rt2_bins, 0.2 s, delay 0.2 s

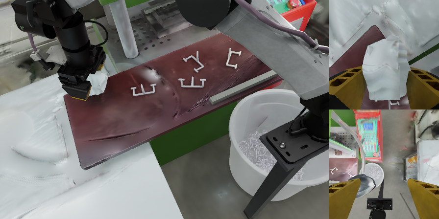R 272 -241 389, 49 2 -87, 1 -100 -1, 94. L 348 587 102, 11 14 -98, 79 -61 0, 61. Camera -112 535 520, 57 -16 -81, -41 -90 -11

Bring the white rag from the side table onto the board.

0 128 128 128 128 128 128 0 128 128 128 128 128 128 199
